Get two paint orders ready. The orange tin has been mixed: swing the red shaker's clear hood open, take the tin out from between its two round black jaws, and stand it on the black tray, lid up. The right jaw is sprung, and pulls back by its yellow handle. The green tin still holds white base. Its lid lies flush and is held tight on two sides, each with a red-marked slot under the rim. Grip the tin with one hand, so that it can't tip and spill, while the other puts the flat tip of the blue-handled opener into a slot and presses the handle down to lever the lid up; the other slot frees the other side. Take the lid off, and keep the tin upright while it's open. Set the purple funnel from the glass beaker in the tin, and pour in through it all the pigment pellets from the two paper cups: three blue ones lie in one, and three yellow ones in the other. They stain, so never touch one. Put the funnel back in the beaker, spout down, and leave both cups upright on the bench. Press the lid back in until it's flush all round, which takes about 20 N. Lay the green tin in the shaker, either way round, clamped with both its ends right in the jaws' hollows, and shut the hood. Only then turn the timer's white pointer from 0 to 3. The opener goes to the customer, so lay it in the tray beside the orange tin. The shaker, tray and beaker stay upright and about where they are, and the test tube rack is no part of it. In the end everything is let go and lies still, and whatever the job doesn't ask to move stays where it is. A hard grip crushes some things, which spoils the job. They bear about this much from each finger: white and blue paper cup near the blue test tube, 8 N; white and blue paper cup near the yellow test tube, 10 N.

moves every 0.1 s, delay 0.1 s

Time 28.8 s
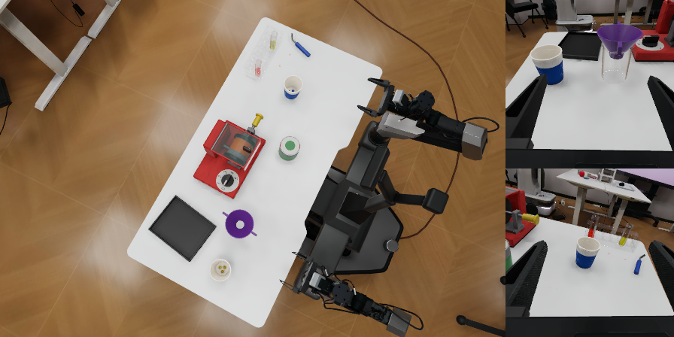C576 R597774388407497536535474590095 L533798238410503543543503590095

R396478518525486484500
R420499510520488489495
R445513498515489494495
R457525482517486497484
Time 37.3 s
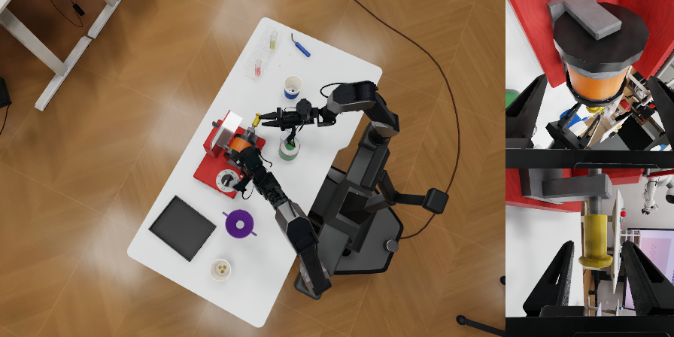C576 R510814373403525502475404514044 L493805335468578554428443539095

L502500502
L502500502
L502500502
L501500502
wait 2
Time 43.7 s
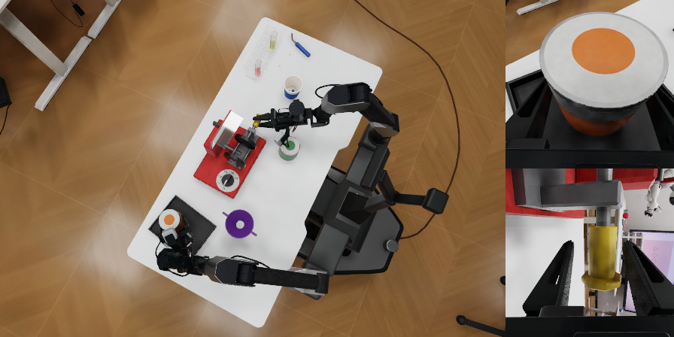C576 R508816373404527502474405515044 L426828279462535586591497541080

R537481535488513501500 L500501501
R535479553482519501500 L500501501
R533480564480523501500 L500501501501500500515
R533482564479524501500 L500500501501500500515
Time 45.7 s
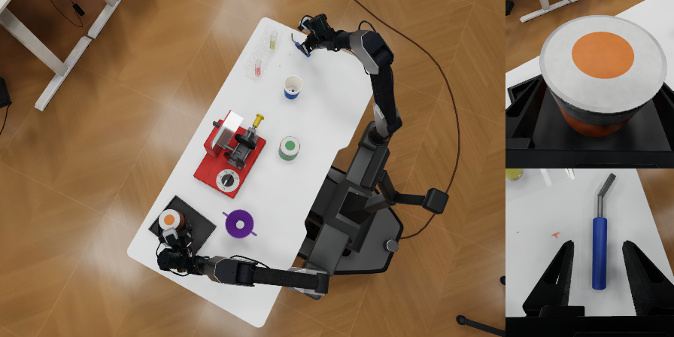C576 R554828469459580544573499568044 L426828279462534586591499540094

hold
hold
hold
hold
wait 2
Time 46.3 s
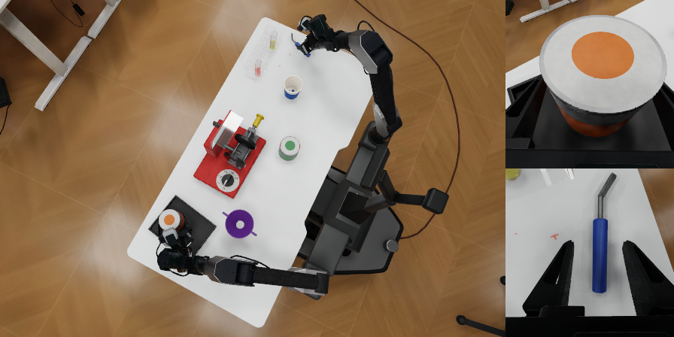C576 R554829470459579545573500568044 L426828279462534586591499540094

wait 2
R499512503
R499525507500501500500
R499531506
R500530504
R500518504
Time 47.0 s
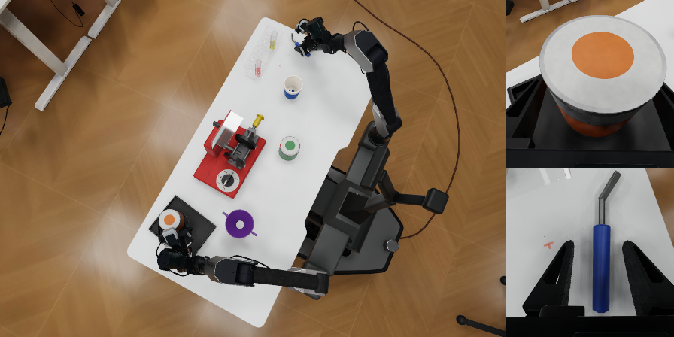C576 R552836472458579545573500568044 L426828279462534586591499540094

R500510503
R501505501500501499460
R501503501500501499460
R501503500499500499469
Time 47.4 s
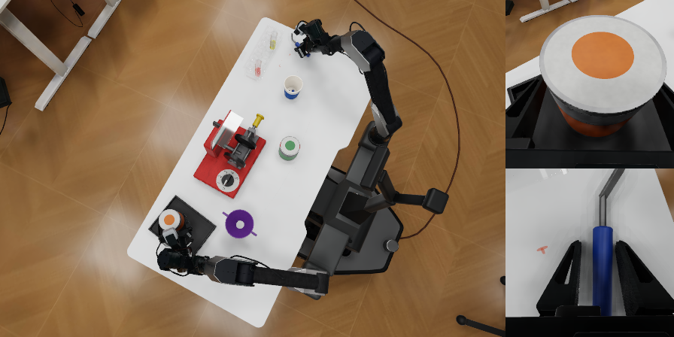C576 R552839473459579545574500568016 L426828279462534586591499540094

R501503499499500500485
R501503499499500500484
R502502499500500499484
R502502499
R501502499
R501502499
R501502499
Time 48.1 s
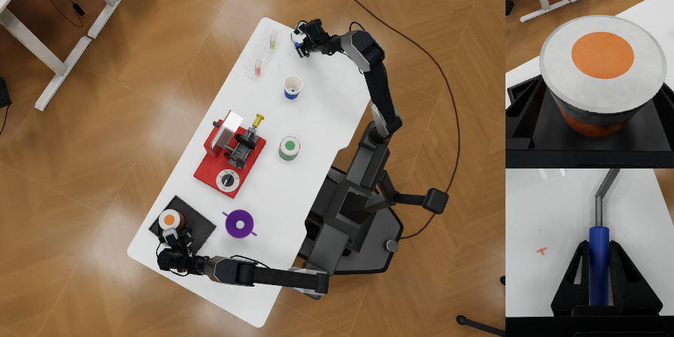C576 R552839473458579546574500568017 L426828279462534586591499540094

hold
hold
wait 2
R501493500
R501484500
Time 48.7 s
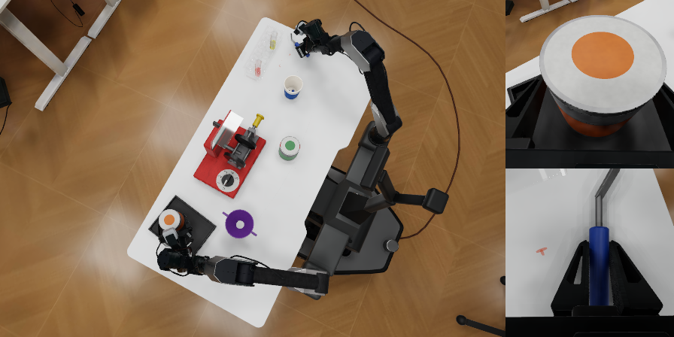C576 R552839473459579545574500568017 L426828279462534586591499540094

R500470492
R497458487
R494452468503498503490
R491456449503496503490
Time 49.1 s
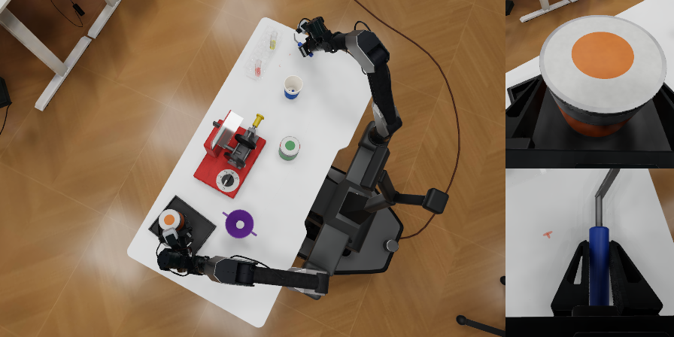C576 R554832468461581544574500567017 L426828279462534586591499540094

R492462436502494501490
R492463436502494500490
R493462437502495501490
R492462436501495502490
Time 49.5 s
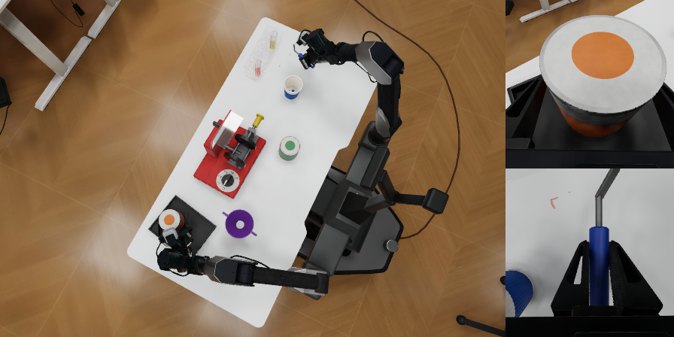C576 R552818442460581542571498571017 L426828279462534586591499540094

R492465435501495502490
R491467436502494502490
R491472434502493502490
R490475433501493503490
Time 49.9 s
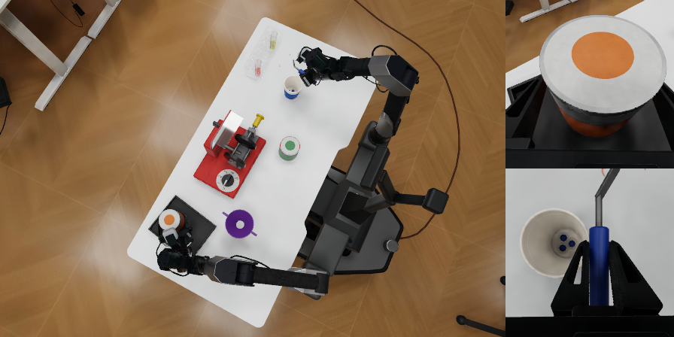C576 R551808418458582540567498574017 L426828279462534586591499540094

R489481431501492503490
R488484431501492504490
R486489429500492504490
R485492429500492505490
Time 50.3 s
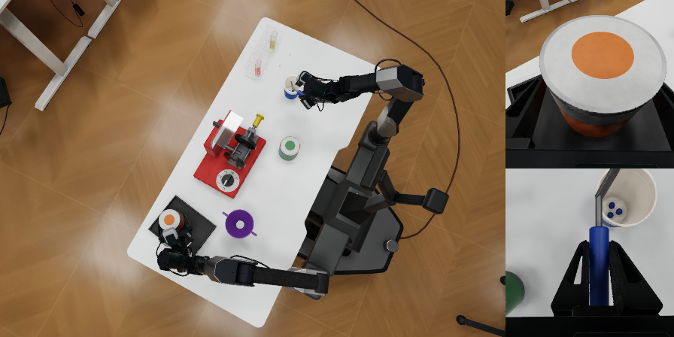C576 R548805392454581537562499578017 L426828279462534586591499540094

R484495428500491504490
R485499427500491503490
R485501428500490503490
R484503428500490503490
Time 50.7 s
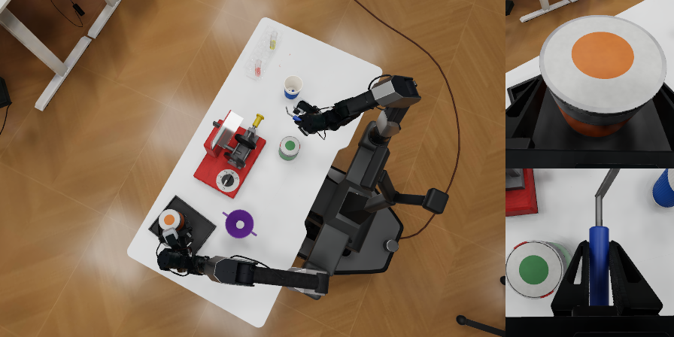C576 R543805365449579533554500584017 L426828279462534586591499540094

R483506430499490503490
R482509430499489502490
R482513432500489501490
R481516432500488501490
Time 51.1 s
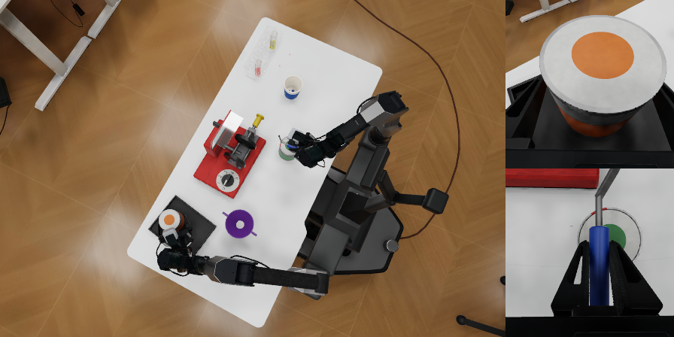C576 R537810339444579526543500590017 L426828279462534586591499540094

R480519433500488501490
R480519433499488501490
R480520433499488501490 L501493496
R480520433499487501490 L503486493
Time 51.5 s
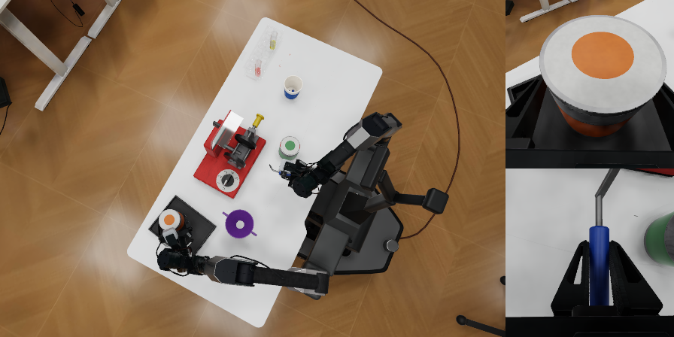C576 R530818318442579519530499595017 L426828279463534586592499540094

R480520433499487500490 L505473487
R481520435499488501490 L505462481
R486522452499492502490 L512460482500498501500
R492525470499495501490 L519461489
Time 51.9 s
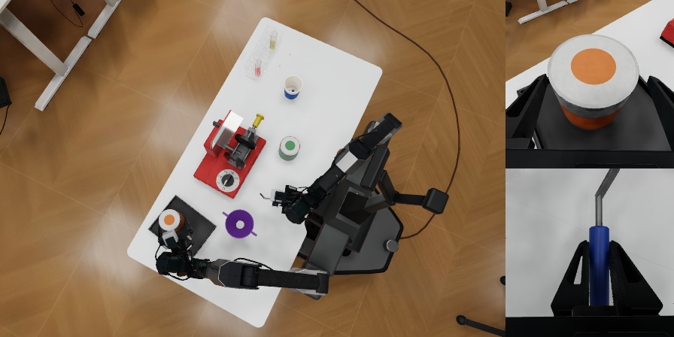C576 R523828295440579510515498599017 L428819275463534587592499539094

R496524487 L536466505499497500494
R496522494 L548470517499495500494
R498514497 L558472527499496500492
R499509497 L560472529499498500495
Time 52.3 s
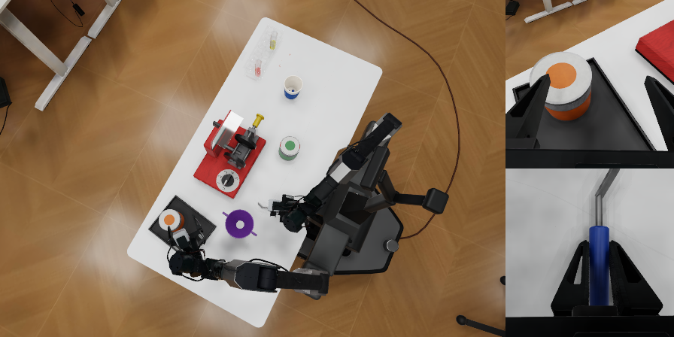C576 R522839290440579509512498599017 L445805279458535584589498545087

R499502497498500501520 L559475525499496500493
R500501498499500500520 L559476523498494500495
R502493499500500500516 L562481520497492498492
R504484499 L564484518497491496494
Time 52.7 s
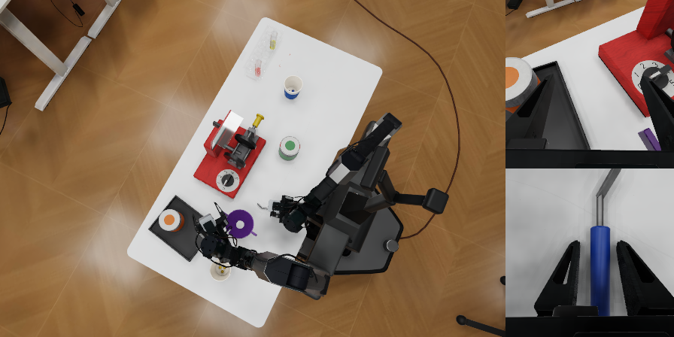C576 R522839289439579508512499599035 L467798288451540577584498554078

R506469500 L566489515496488494491
R507455499 L567493512495486493494
R515457519496501504510 L569498509495485492491
R522468541495502506510 L570501508494484491493
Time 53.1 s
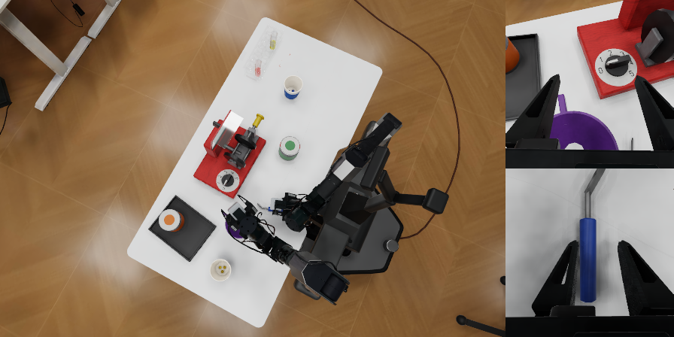C576 R526829292440579508512499599040 L490795292438550561568494573067

R533479560497504505515 L566511506494483491490
R537482569498505505510 L562518505494482491493
R542482571500509507517 L554531503493481492489
R544480567502512509513 L549540502492480493492
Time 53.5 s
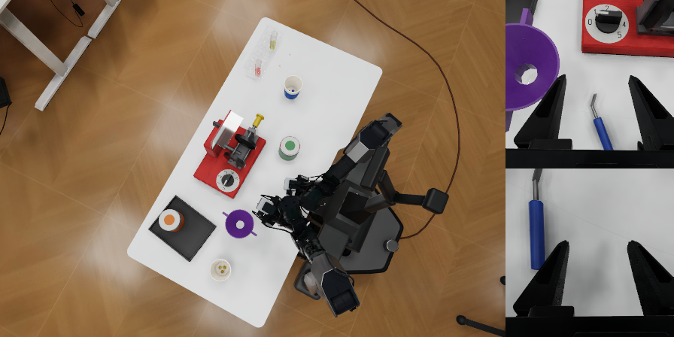C576 R537825310437577510517501599056 L510801291431561539543492590056

R528487537501507506522 L530530501493490495488
R509492509499502502516 L512512503495500499492
R498495498498500502508 L500498501
R497495497 L499498501
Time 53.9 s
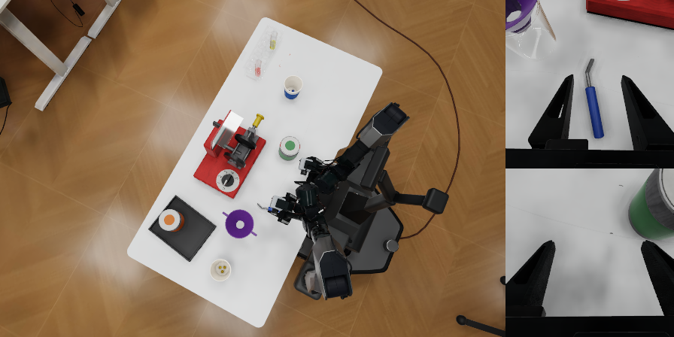C576 R546822325434573518526499597080 L520810292431568525531497595043

R497495497
R498495497
R498496498
R498496499
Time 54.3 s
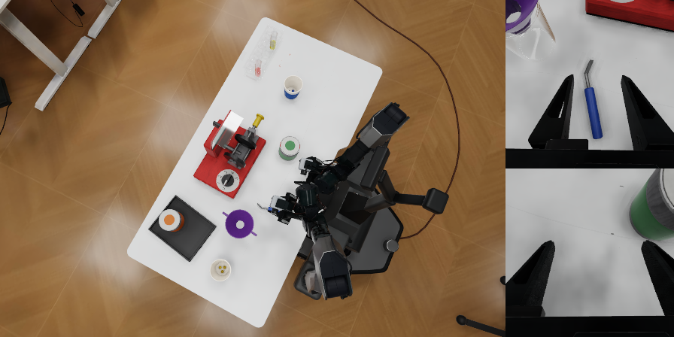C576 R546822324434573518526500597080 L520810292430567525531497595043

R499497499
hold
hold
hold
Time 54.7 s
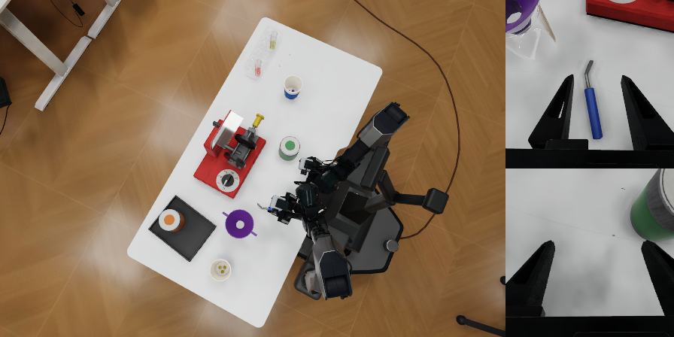C576 R546821324433572517526501597080 L520810292430567525531497595043

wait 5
R500502507500503500514
R500504514501505501514
R504505524502508504508 L502507499499498499500
R507505533504511506500 L503515499499496499500
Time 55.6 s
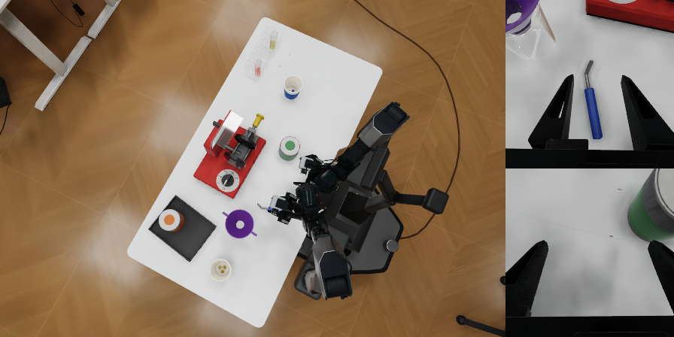C576 R546822326432571520529501596094 L520810292430567525530496595043

R508500534506511508500 L505527498497494498500
R506496531507509510500 L507535497496493497500
R504497518504505507500 L505526498496496498500
R503501507 L503511499497500499500
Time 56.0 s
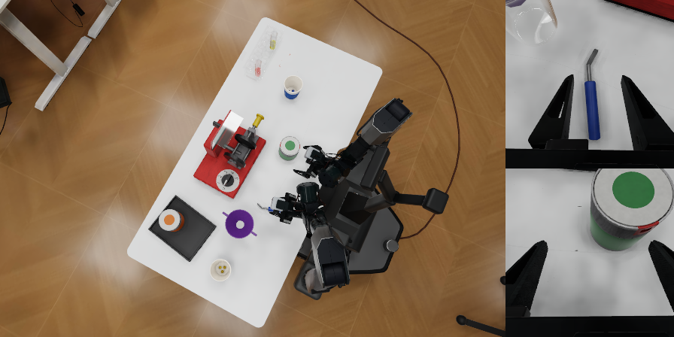C576 R548821338428560534541498591094 L521819291430569517521497598043

R501501502
hold
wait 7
R495500509500503501500
R490499517500505502500
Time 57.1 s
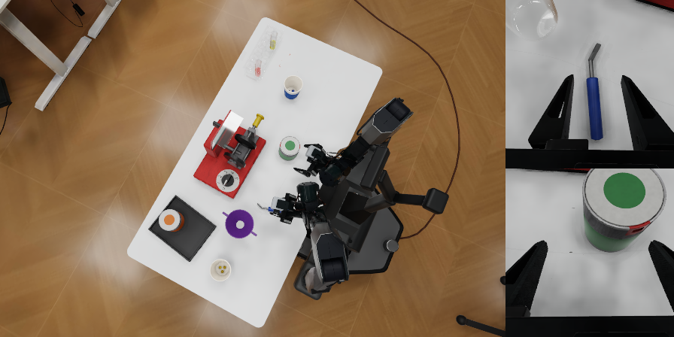C576 R548821339427559535542498591094 L522820291430570516521499598043

R486499524500507503500
R485501526500507503500
R484509520500504502500
R485516513
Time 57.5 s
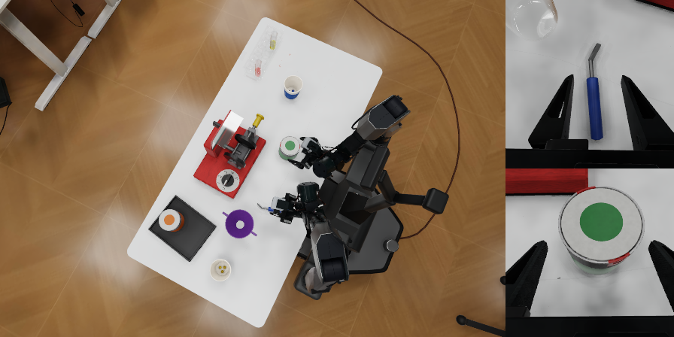C576 R542820348428556541550501587094 L522820291430570516521499598043

R488520509
R489519508
R491513506
R494509504
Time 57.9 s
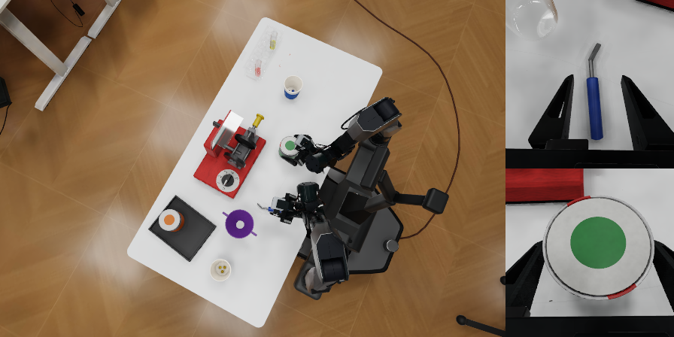C576 R537826352428555542550501586094 L522820291430570516521499598043

R497505501500500500487
R499503499500500499487
R500503499501500499479
R500502499501500499486
